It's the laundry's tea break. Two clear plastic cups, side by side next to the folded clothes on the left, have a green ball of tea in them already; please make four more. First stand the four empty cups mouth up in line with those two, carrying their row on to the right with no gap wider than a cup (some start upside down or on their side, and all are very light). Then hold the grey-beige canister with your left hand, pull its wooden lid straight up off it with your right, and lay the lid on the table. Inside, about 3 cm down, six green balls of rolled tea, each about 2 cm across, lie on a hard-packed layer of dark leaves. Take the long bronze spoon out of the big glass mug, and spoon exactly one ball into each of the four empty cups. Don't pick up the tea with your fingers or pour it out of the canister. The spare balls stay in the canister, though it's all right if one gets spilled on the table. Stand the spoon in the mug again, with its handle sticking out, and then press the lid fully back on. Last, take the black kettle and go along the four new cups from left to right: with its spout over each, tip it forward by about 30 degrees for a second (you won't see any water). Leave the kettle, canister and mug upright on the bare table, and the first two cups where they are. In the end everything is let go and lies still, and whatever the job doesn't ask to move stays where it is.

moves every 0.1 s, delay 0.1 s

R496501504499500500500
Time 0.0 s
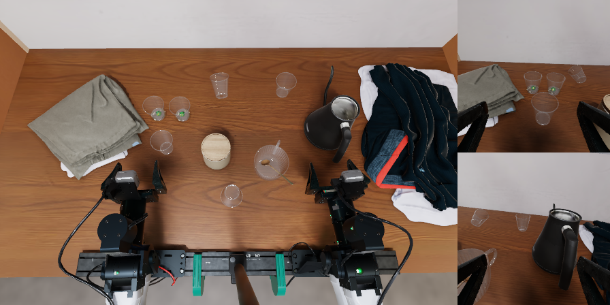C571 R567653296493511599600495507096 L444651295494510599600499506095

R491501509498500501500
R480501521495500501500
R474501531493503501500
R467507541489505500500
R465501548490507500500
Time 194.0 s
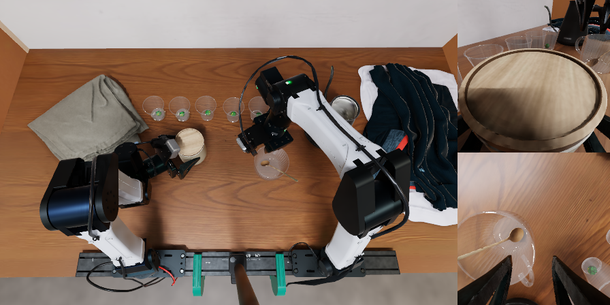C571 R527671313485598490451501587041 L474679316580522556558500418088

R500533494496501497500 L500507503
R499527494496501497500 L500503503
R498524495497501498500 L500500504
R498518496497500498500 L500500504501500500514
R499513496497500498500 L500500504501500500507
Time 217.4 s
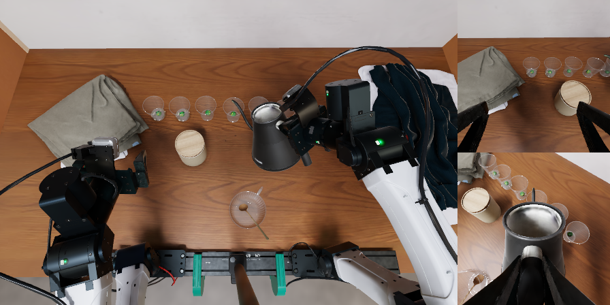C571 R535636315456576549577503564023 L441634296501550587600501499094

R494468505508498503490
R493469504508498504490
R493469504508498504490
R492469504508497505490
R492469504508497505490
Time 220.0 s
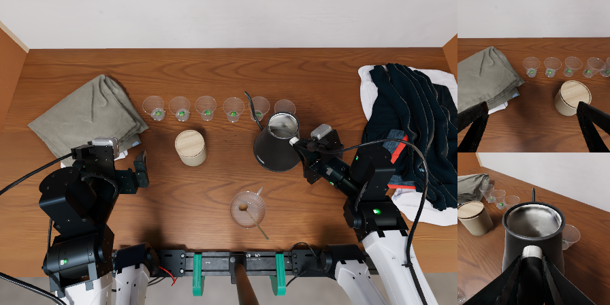C571 R547646306448542574582501557023 L441634296501550587600501499094

R514451499505505498490
R499451509499501495490
R490445518497498493490
R488443522498497492490
R488445523497498492490
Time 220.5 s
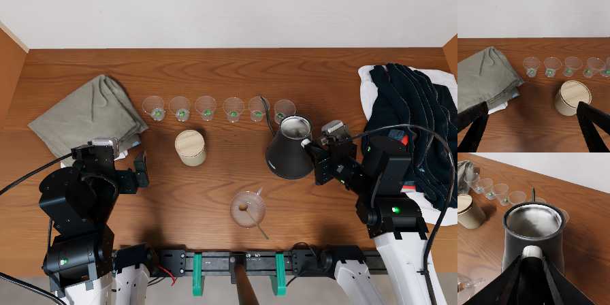C571 R551643305457559569587505549023 L441634296501550587600501499094

R489448524496499491490
R490452522498500493490
R492456521500501496490
R495461515505501499490
R496466510507500501490
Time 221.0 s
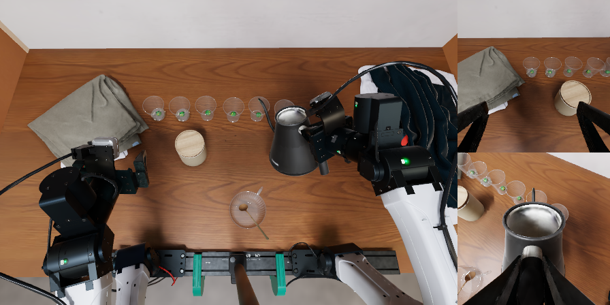C571 R548636312466576556587502549023 L441634296501550587600501499094

R496469505508500503490
R494470504508499504490
R494470504508499504490
R493470504508499504490
R493470504508499504490
R493470504508499504490
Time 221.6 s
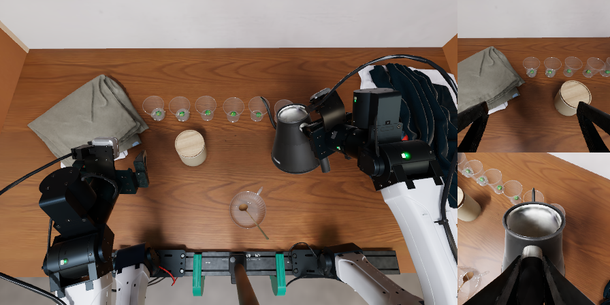C571 R549636312468577556588501548023 L441634296501550587600501499094

R494470504508499504490
R494469504508499504490
R494470504508498504490
R494469505508498505490
R494469505508498505490
R494469505508498505490
R493469504508498505490
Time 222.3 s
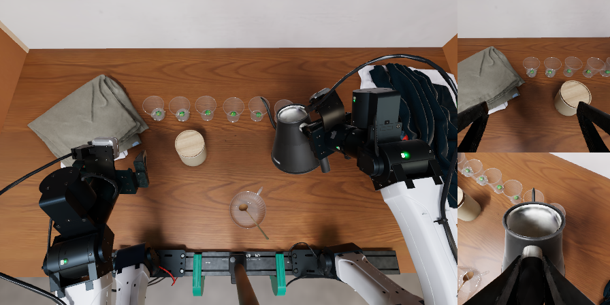C571 R549636312468577556588501548023 L441634296501550587600501499094

R493469504509498505490
R496475499511498507490
R498480495513498509490
R499486488519496512490
R502491482522496513490
R502493479524495514490
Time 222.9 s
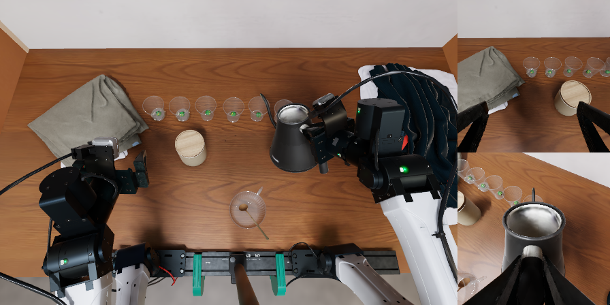C571 R550637311465569563588501548023 L441634296501550587600501499094

R500492479524494515490
R501491480525493515490
R503491481526492515490
R514489482519491512490
R523487482513489509490
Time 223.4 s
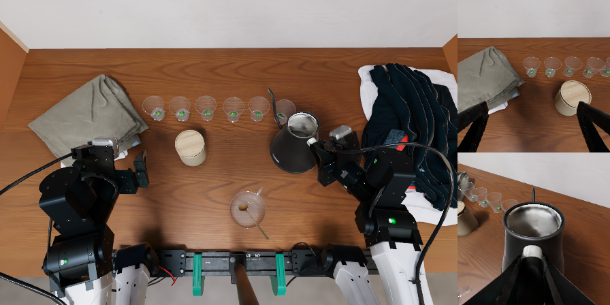C571 R557645305459545579589501546023 L441634296501550587600501499094

R529472487513487504490
R529459490516485500490
R513450500511484496490
R500438510509483490490
R489437517505485488490
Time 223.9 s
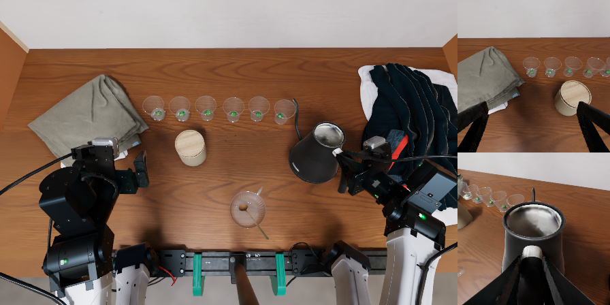C571 R573647301458548577590510543023 L441634296501550587600501499094

R486445520499490488490
R485453521495494488490
R488457522492498489490
R492461521494500490490
R495463519496502492490
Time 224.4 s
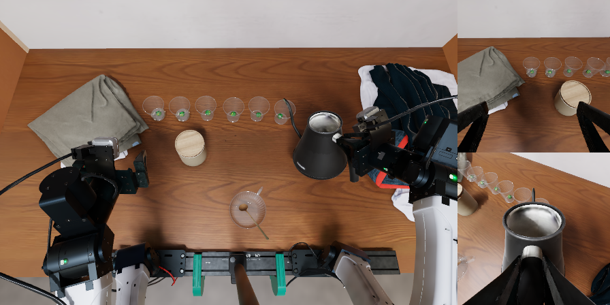C571 R569637307459568561586505552023 L441634296501550587600501499094

R496468513501502496490
R497471508505501499490
R496473505507500501490
R494473504507499502490
R493472505508498503490
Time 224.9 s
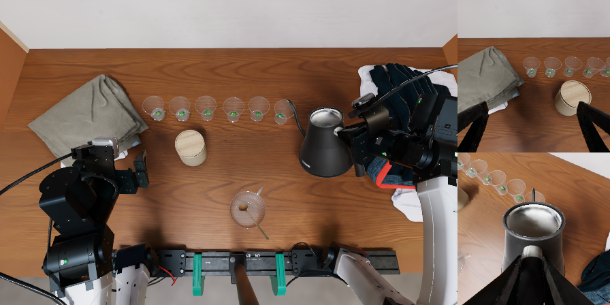C571 R570635310467576556587501549023 L441634296501550587600501499094

R492472505508498504490
R492472505508497504490
R492472505508497504490
R492472505508497504490
R492471504509497503490
R492471504509497503490
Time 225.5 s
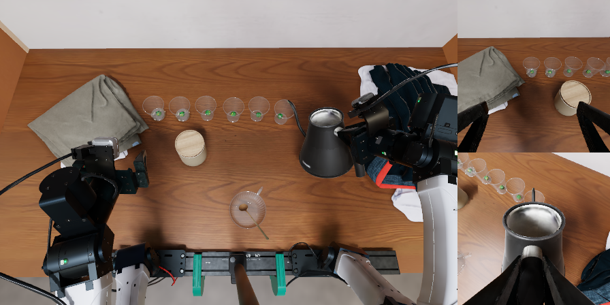C571 R570635310468576556587502548023 L441634296501550587600501499094

R492471504509497503490
R492471504509497503490
R492471504509497503490
R492471504509497503490
R492475504508497504490
R492482501506498504490
R494489500504499503490
R496491499503499502490
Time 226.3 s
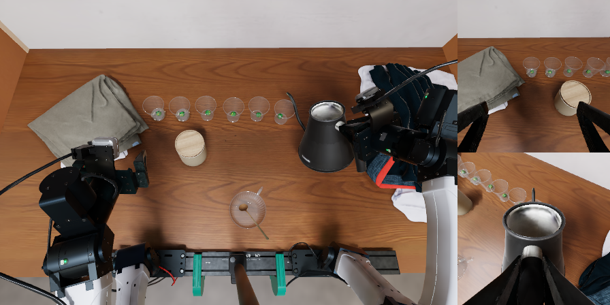C571 R569630311465573559587501550023 L441634296501550587600501499094

R497492499503499501490
R497492499503499501490
R497492499503499501490
R497492499503499501490
R498498495505499502490
R499504491506499504490
R501515485509499506490
R505528481509499509490
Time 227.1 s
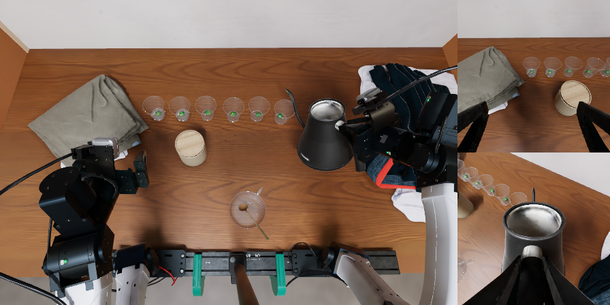C571 R568629310464569563586500550023 L441634296501550587600501499094

R507534478512498511490
R505533478515497512490
R501525479518495513490
R496519481520494515490
R498515494518498513490
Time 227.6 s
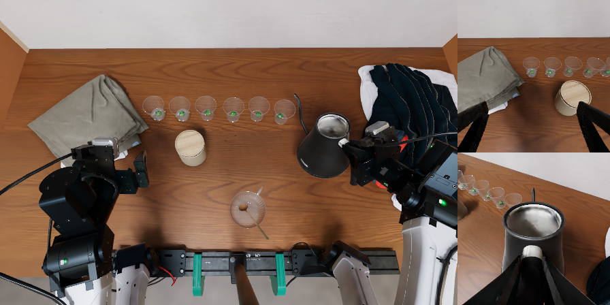C571 R575642303461552576589500546023 L441634296501550587600501499094

R500514505515503511490
R506513519508512510490
R513516527502519511490
R519518534499524511490
R525521537497528510490
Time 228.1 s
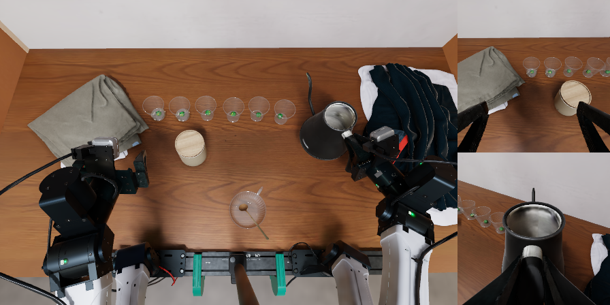C571 R578643311467531589593492537023 L441634296501550587600501499094

R527527531496529509490
R528529526497528507490
R524532514498521505490
R518534504497515503490
R512530497497510502490
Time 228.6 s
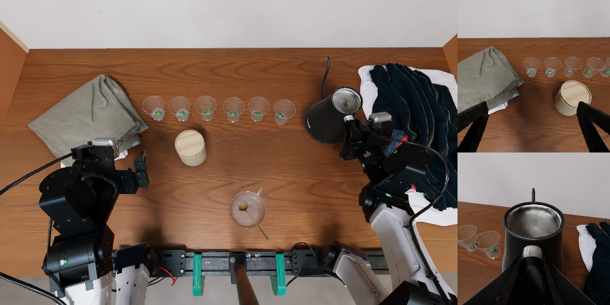C571 R584650324487529595599500514023 L441634296501550587600501499094

R507524496498507501490
R505516497500505500490
R505513498501504499490
R504515496499504500490
R504519494497505500490
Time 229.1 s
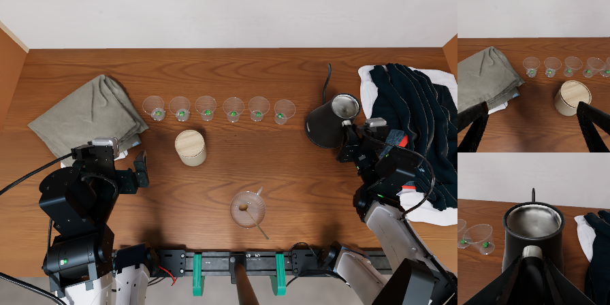C571 R585657324491531595600501510023 L441634296501550587600501499094

R504519492496505501490
R504518492496505501490
R504518492496504500490
R504518492496504500490
R504517492496504500490
R504517492496504500490
R504518492496504500490
R504518492496504500490
R504518492496504500490
R504518492496504500490
R504517492496504500490
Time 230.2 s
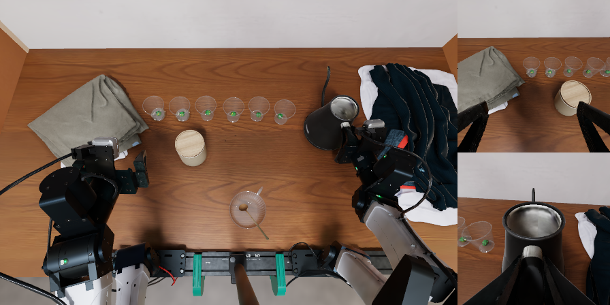C571 R585659323491532594600502509023 L441634296501550587600501499094

R504517493496504501490
R503516494495504501490
R503516494495503501490
R503515495495503500490
R503515495495503500490
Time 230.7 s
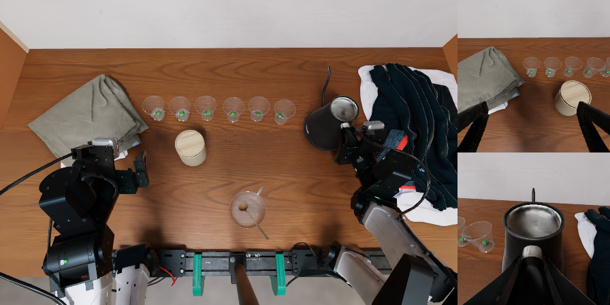C571 R585659323491531595600502508023 L441634296501550587600501499095

R503515494495503500490
R503515494495503500490
R503515495495503500490
R503515495495503500490
R503515494495503500490
R503515495495503500490
R503515495495503500490
R503515495495503500490
R503515494495503500490
R503515495495503500490
R503515495495503500490
R503512496496503500540
R502509496497502500540
R502509496497502500533
R501510496497501501505
R501505494
R500500491
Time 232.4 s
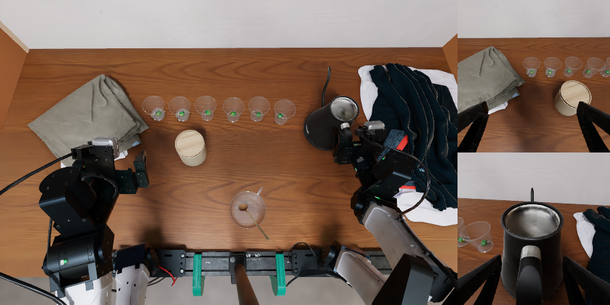C571 R585659323492531595600502508065 L441634296501550587600501499095

R501488486499500500500
R501477484
R503470482502499499531
R504464483503499499531
R504458482504499498515
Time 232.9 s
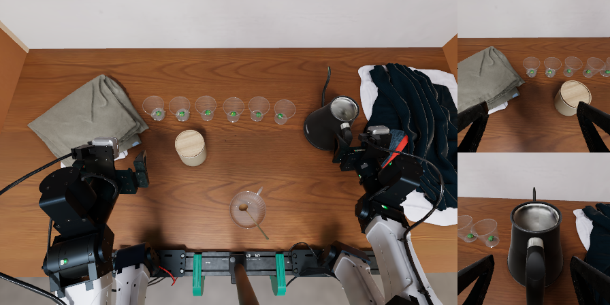C571 R585654317492534594600503507088 L441634296501550587600501499095

R503456479504498498500
R503461481503498498500
R502468485503498499500
R500481492
R500491496
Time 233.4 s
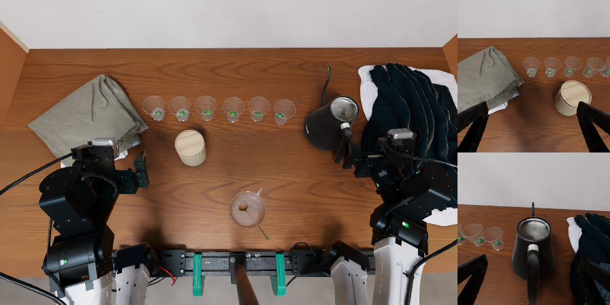C571 R586640309492531595600502508095 L441634296501550587600501499095

R501496499
R502497499
R502497499
R503497499
R503497499
R503497499
R503497499
R503497499
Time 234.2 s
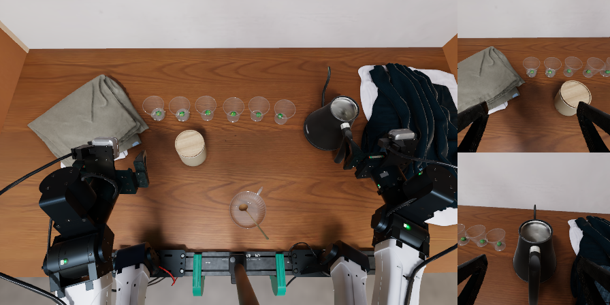C571 R586639309491530595600502509095 L441634296501550587600501499095

R502497499
hold
hold
hold
hold
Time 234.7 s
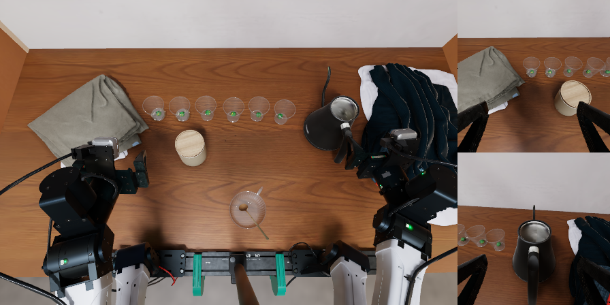C571 R586638309491530595600502509095 L441634296501550587600501499095

hold
hold
hold
hold
hold
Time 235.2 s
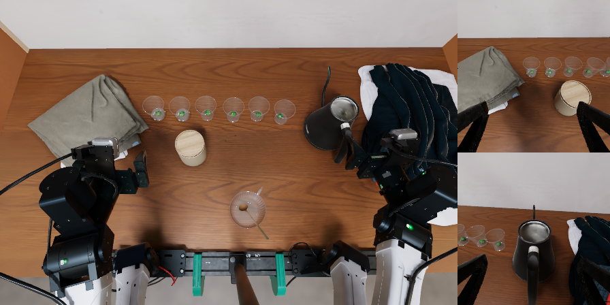C571 R586638309491530595600502509095 L441634296501550587600501499095

hold
hold
hold
hold
hold
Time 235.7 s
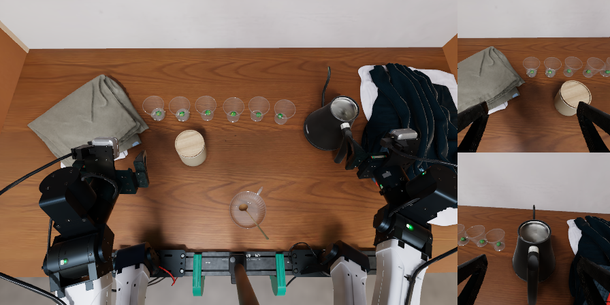C571 R586638309491530595600502509095 L441634296501550587600501499095

done
